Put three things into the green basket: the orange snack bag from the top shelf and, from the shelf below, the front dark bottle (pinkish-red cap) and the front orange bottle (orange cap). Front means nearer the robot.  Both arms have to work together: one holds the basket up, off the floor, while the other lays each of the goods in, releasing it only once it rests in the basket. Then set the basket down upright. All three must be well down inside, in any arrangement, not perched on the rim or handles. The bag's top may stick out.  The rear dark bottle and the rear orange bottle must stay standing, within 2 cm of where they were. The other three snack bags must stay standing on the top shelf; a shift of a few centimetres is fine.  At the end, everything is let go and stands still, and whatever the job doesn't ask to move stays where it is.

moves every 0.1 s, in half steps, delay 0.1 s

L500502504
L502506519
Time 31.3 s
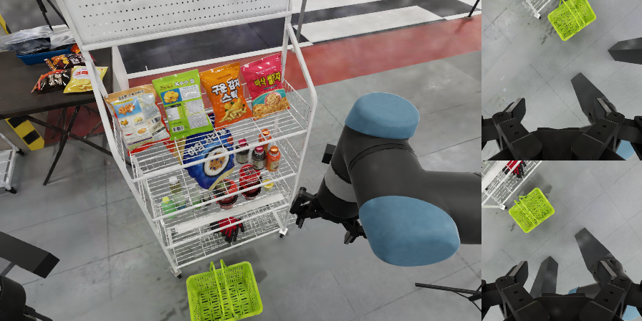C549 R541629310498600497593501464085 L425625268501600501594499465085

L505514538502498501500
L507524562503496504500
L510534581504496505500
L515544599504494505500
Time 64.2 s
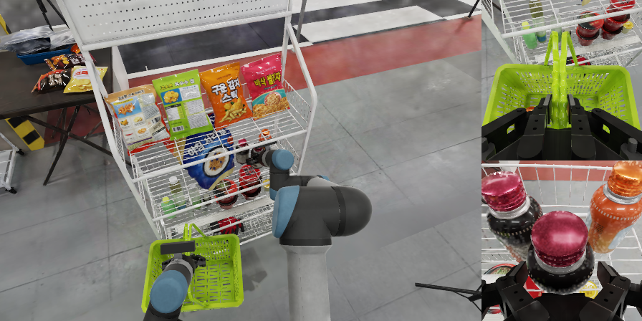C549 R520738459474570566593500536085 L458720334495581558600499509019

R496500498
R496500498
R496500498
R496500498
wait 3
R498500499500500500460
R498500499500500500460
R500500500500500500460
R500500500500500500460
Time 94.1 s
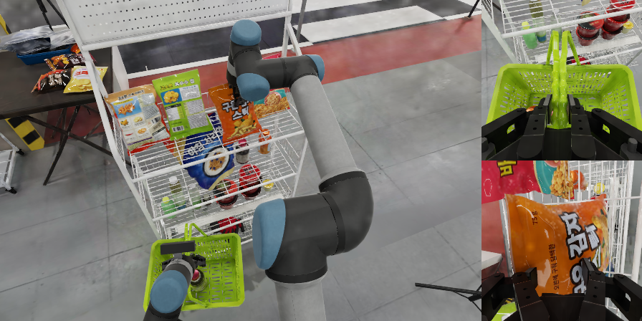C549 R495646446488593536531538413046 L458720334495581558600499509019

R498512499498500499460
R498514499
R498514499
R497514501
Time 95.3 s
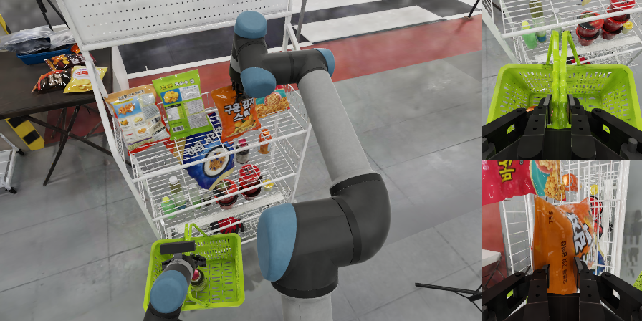C549 R497638439488593535531537413027 L458720334495581558600499509019

R535434410495474497473
R540430399493466496473
R540430399493466496490
R538430398493466496490
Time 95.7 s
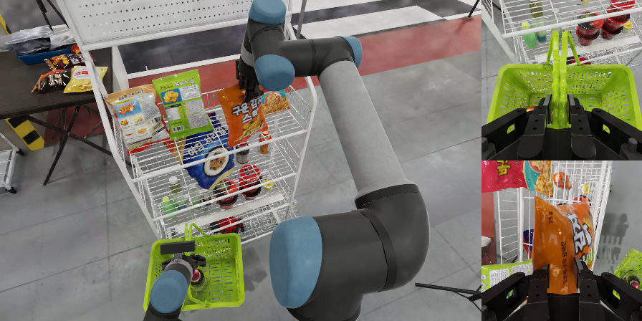C549 R504625421484594529546533418027 L458720334495581558600499509019

R538430398495468497490
R538430398495468497490
R541430397495466497490
R525456434495478497490
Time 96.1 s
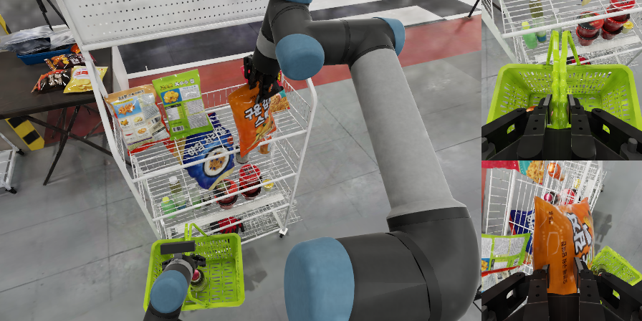C549 R511612403480596522563529428027 L458720334495581558600499509019

R510482471498490499490
hold
hold
hold
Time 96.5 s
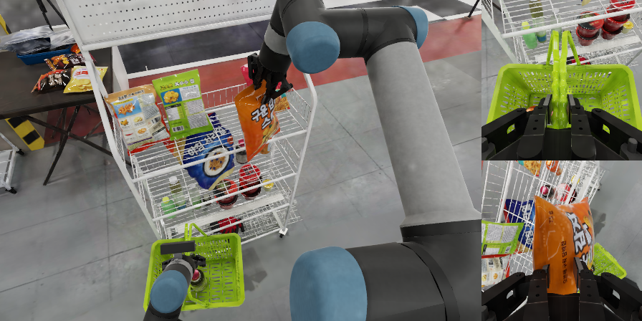C549 R513609397480596519568528432027 L458720334495581558600499509019

hold
R501502498
R497514496500496500490
R493530492500490500490
R488548487501484503490
R483564480500478504490
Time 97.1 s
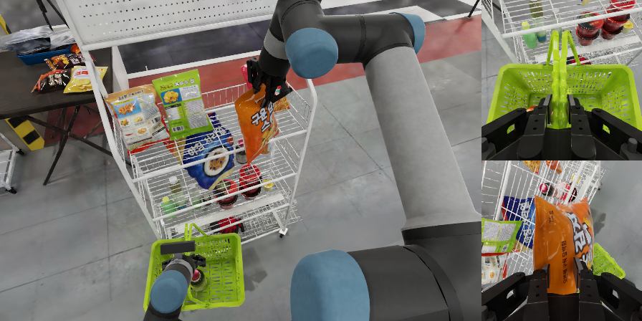C549 R513612396479596518570528435026 L458720334495581558600499509019

R480580474499474506490
R478592464501472507490
R477604452503470508490
R478614442503466508490
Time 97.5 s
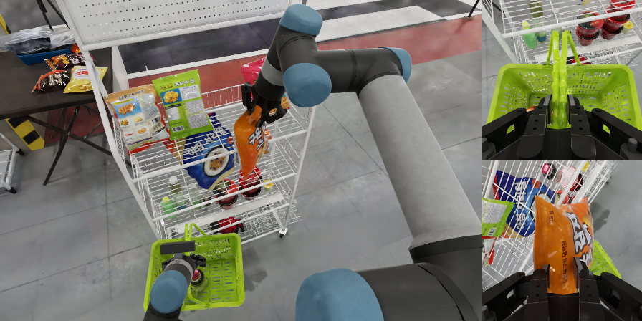C549 R509628391472595514579531447026 L458720334495581558600499509019

R477622430503464508490
R478626419504464509490
R477628408505464512490
R477626399505464512490
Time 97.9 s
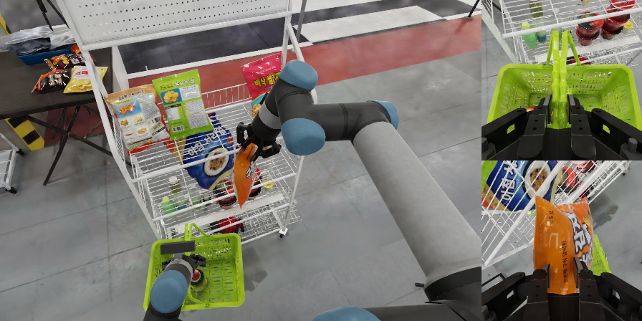C549 R505651378464593509587536466026 L458720334495581558600499509019

R479624391505466512490
R481618387506468510490
R482610385508470511490
R485598389508472511490
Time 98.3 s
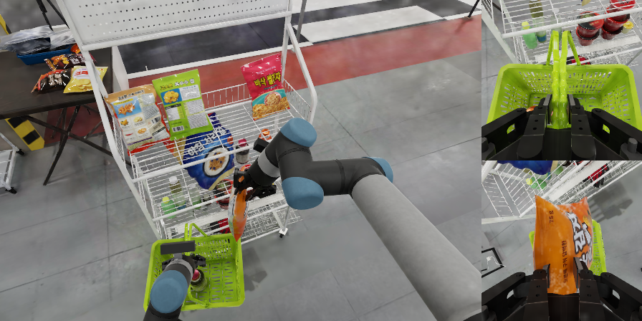C549 R501673358457590503589543487026 L458720334495581558600499509019

R486586394506476510490
R490574405504480509490
R491560421504484509490
R492542440504486506490
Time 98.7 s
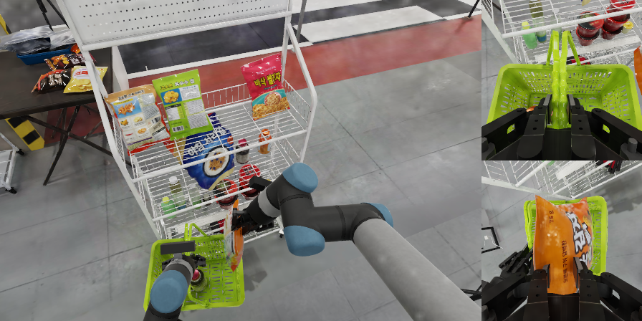C549 R499689339451587500587549501026 L458720334495581558600499509019

R496524464503492504490
R499510484
R500502496
hold
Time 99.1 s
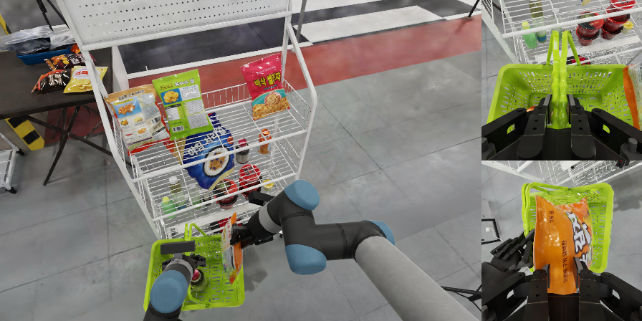C549 R498694333449586498586551506026 L458720334495581558600499509019

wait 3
R496512503499500497490
R489546508499498493490
R478592513497498485490
R466636514498498477490
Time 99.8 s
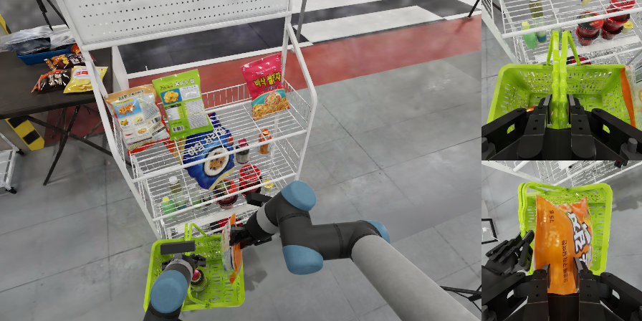C549 R497698334451587498587549507026 L458720334495581558600499509019

R458666508498500472490
R454680497501500471490
R456678485501502471490
R463662476504502475490
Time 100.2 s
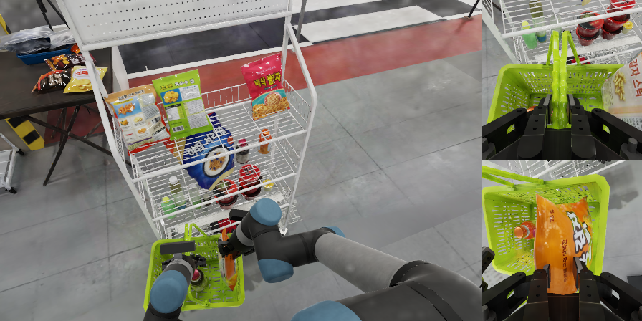C549 R490727335467594498594533507026 L458720334495581558600499509019

R471630474504502479490
R481586479502500487490
R491540487
R497512496
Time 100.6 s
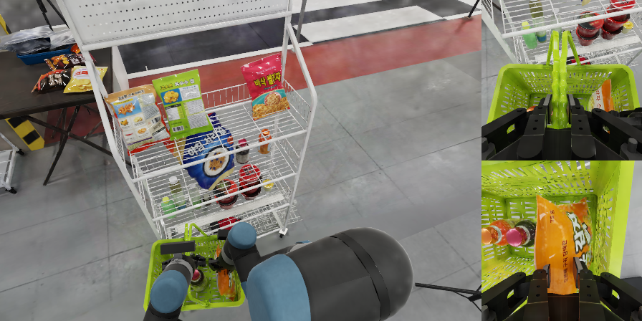C549 R485748331478597500597522507026 L458720334495581558600499509019

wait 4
R500504500
R500506500
R500508500
R500508500
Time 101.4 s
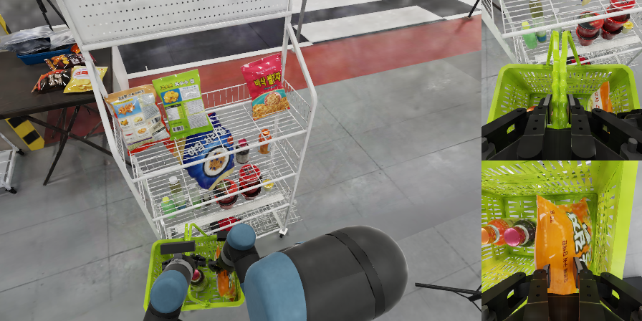C549 R485749331478598500597522507026 L458720334495581558600499509019

R500506500
R500504500
R500506500
R500506500
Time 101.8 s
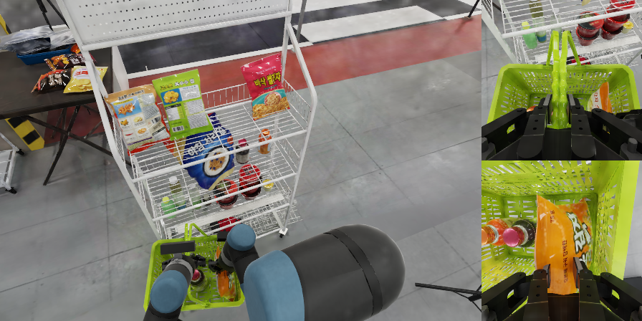C549 R485750331478598500597522507025 L458720334495581558600499509019

R500506500
R500506500
R500508500
R500504500
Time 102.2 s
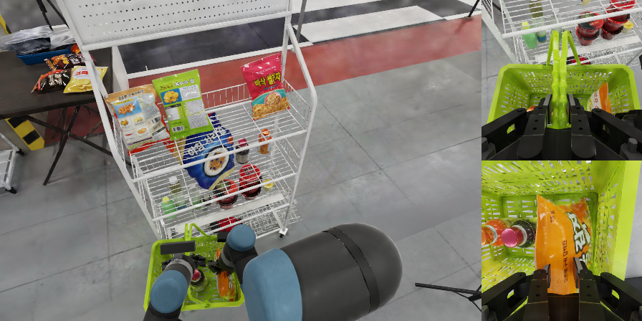C549 R485751331478598500597522507025 L458720334495581558600499509019

R500504500
R500504500
R500506500
R500500500
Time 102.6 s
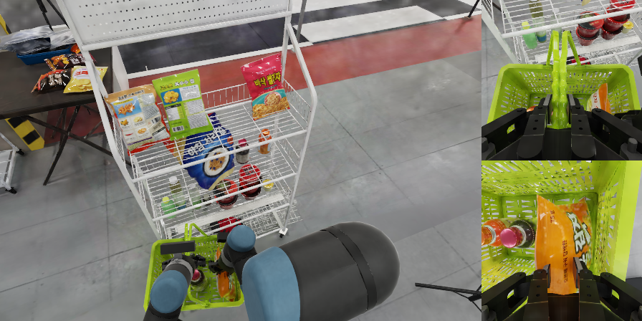C549 R485752331478598500597522507025 L458720334495581558600499509019

hold
hold
hold
hold
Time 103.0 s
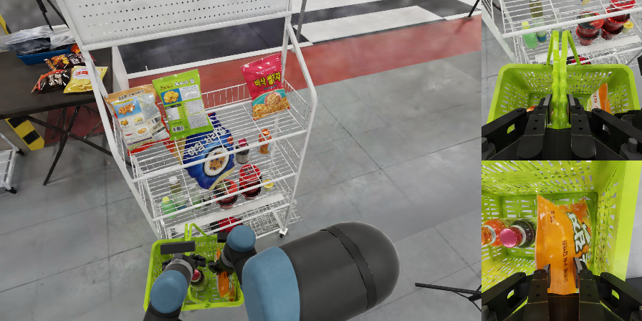C549 R485752331478598500597522507025 L458720334495581558600499509019

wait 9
R499498502500500500536
R499498502500500500536
R500498500500500500536
R500498500500500500526
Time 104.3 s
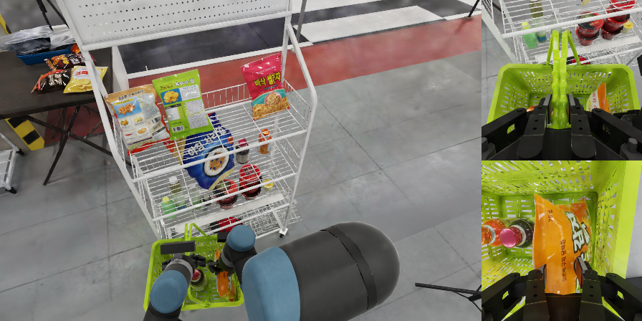C549 R485752331478598500597522507041 L458720334495581558600499509019

R500496500500500500514
R500496500
R506470501
R512446499
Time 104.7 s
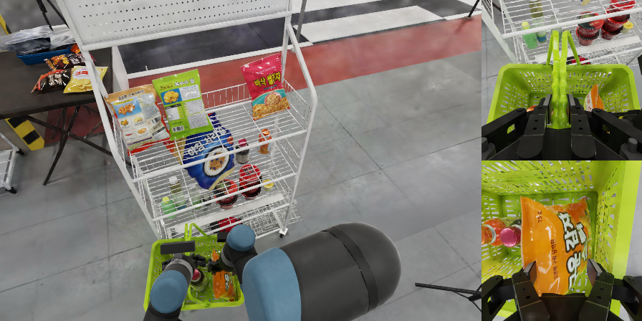C549 R485751331478598500597522507061 L458720334495581558600499509019

R535412502502500501505
R555398501502500501505
R581394503502500501514
R590404503500500500510
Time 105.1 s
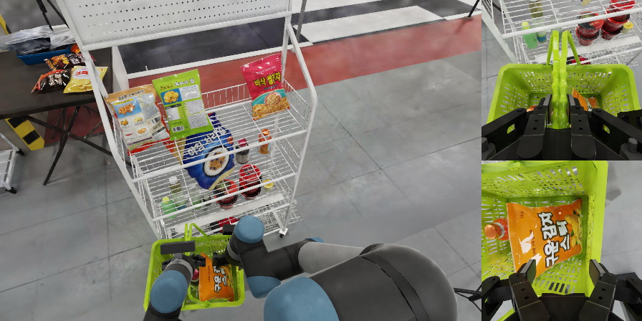C549 R492735331478598500597522507066 L458720334495581558600499509019

R598410505500500500518
R597410504500500500510
R563442500500500500509
R527478500
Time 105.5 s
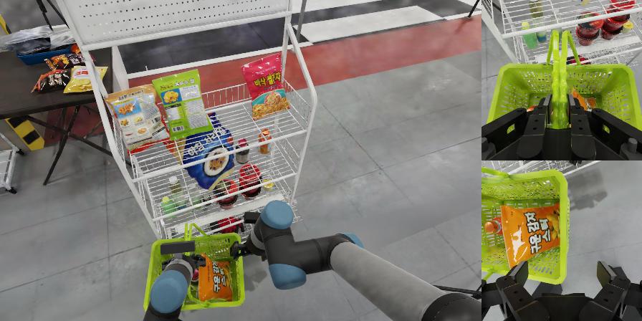C549 R509719332478598501597522507084 L458720334495581558600499509019

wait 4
L501506503
L507520513
L515542528
L523566543
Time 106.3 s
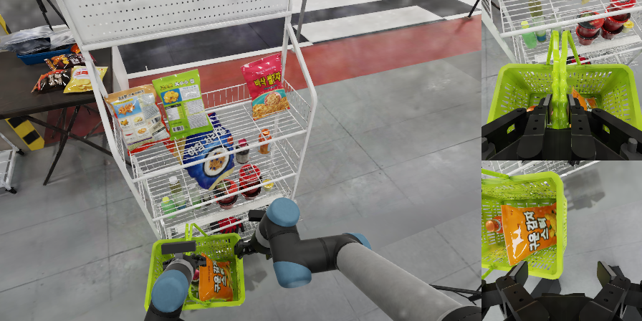C549 R510717332478598500597522507085 L458722335495581558600499509019

L527590552499500502490
L532616557
L533640555498500504490
L532662548
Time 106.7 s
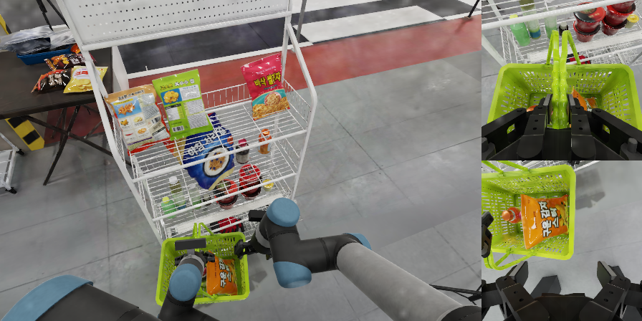C549 R510717332478598500597522507085 L463736343495581558600500509019

L528678537
L522694523499500502490
L515702505
L506704488498500504490
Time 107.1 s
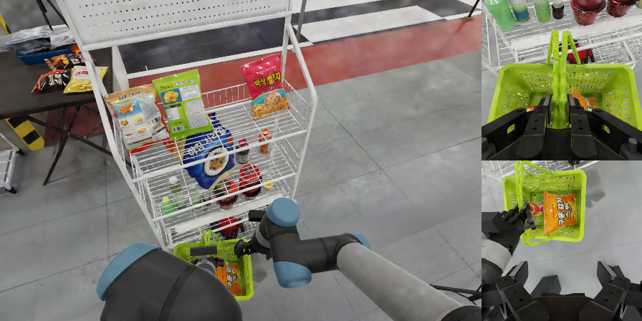C549 R510718332478598500597522507085 L468768350494582557600501509019

L498700470
L490690457
L485672450499500502490
L482648446
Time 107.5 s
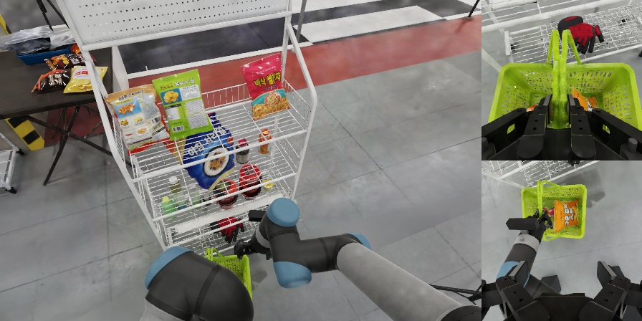C549 R510718332478598500597522507085 L468804346493582557600503509019

L482620448
L484590456499498502490
L488556471
L493524487
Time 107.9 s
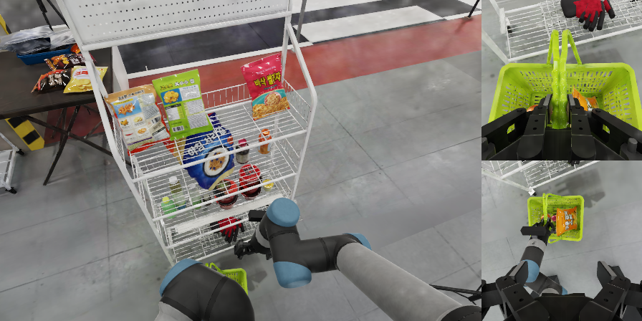C549 R510718332478598500597522507085 L465829337491582556599504509019

L497506496
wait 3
L498504499
L498506499
L498506499
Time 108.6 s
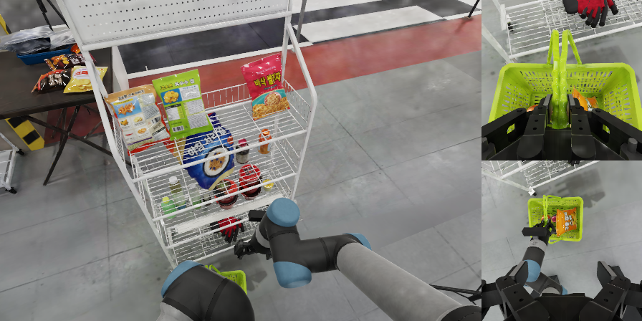C549 R510718332478598500597522507085 L464831336491582556599504510019

L499506497
L499506497
L498508499
L500506500
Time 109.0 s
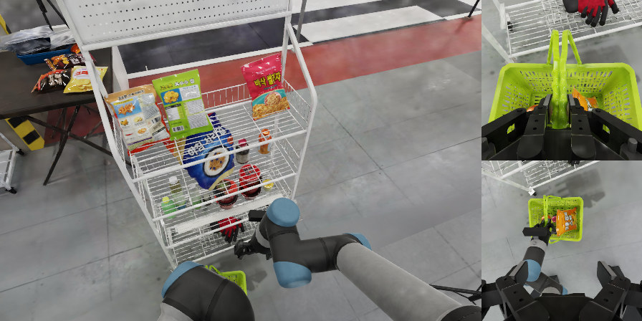C549 R510718332478598500597522507085 L465832336491582556599504510019

L498508499
L499508497
L499508497
L499508497
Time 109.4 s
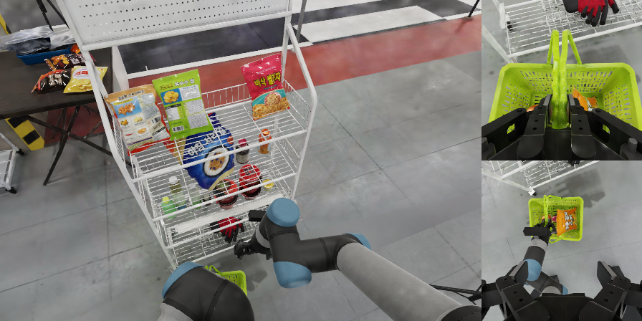C549 R510718332478598500597522507085 L465833336491582556599504510019

L499508497
L497510496
L500500500
hold
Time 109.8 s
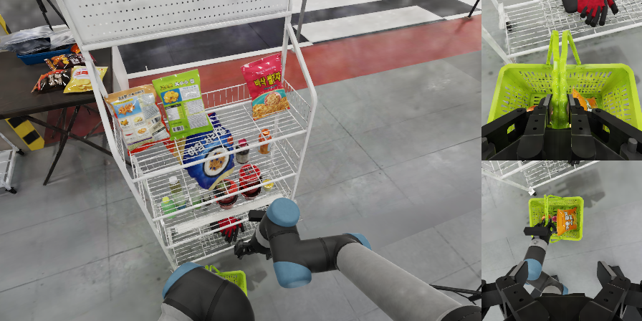C549 R510718332478598500597522507085 L465833337491582557599504510019

hold
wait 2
L500504500
L500504500
L500504500501500498540
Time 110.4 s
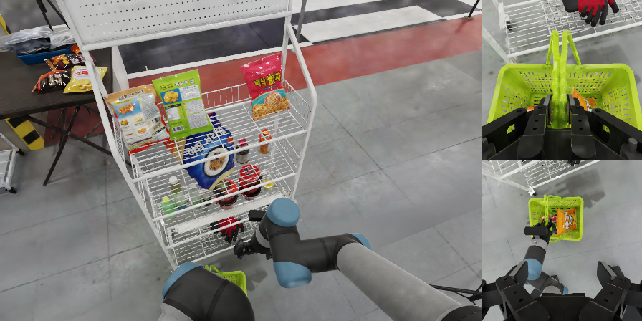C549 R510718332478598500597522507085 L465833337491582556599504510019

L499502497501500498540
L499502497500500500540
L499502497500500500533
L499500497500500500521
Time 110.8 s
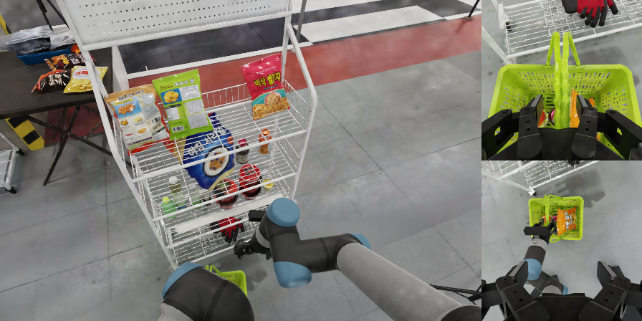C549 R510718332478598500597522507085 L465833337491582557599504510049

L499500497500500500509
L502468474499500502507
L508436453500500500507
L512410437500500500513
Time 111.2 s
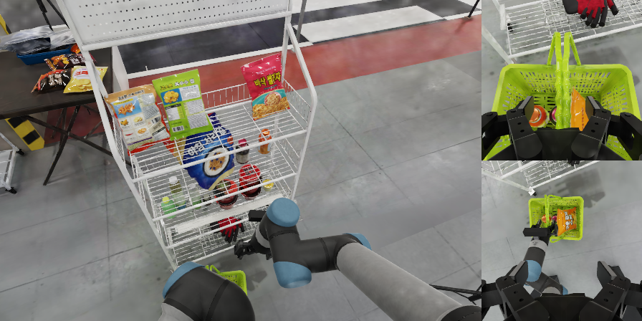C549 R510718332478598500597522507085 L465830334491582557599504510068

L513412439498500499508
L510410440498500499513
L510410440500500500507
L508442462500500500507
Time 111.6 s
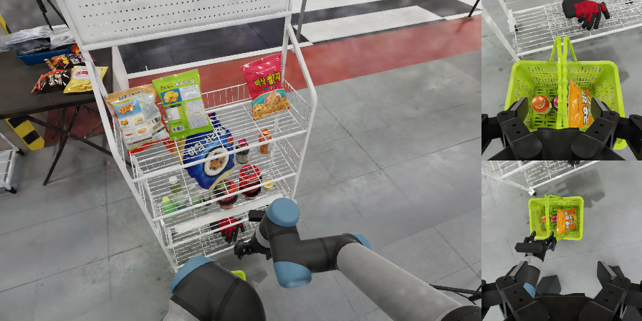C549 R510718332478598500597522507085 L467814323491582556599504510082

L505476485
hold
hold
hold
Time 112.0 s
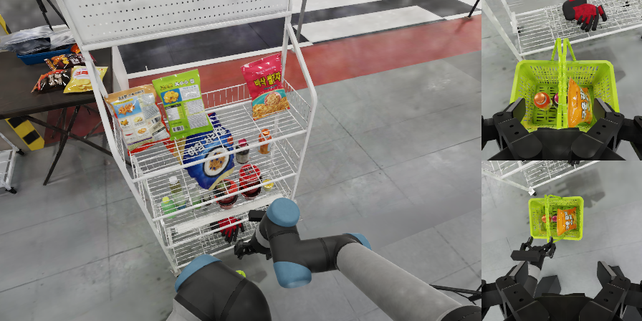C549 R510718332478598500597522507085 L467809320491582556599504510085

hold
hold
hold
hold
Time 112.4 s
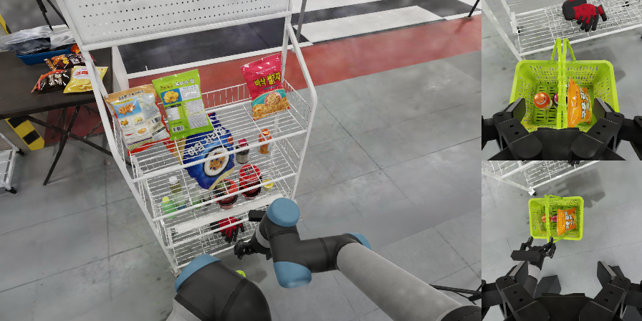C549 R510718332478598500597522507085 L467809320491582556599504510085

hold
hold
hold
hold
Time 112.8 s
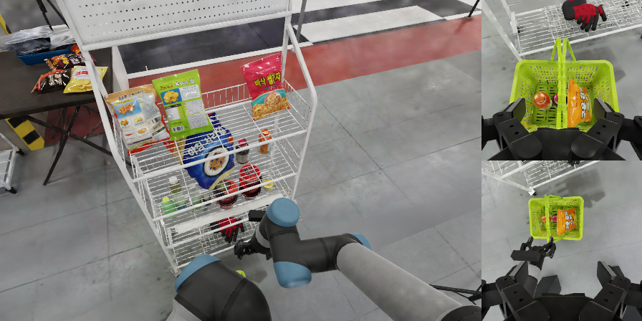C549 R510718332478598500597522507085 L467808320491582556599504510085

hold
hold
hold
hold
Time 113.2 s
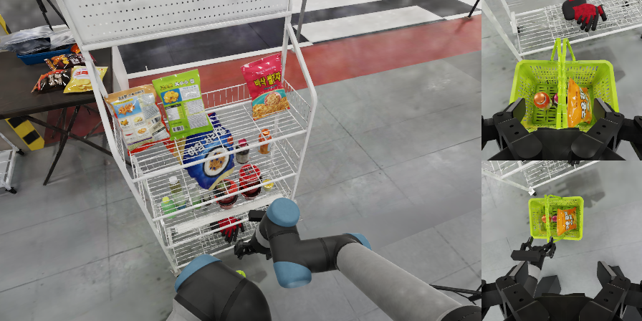C549 R510718332478598500597522507085 L467808320491582556599504510085

done
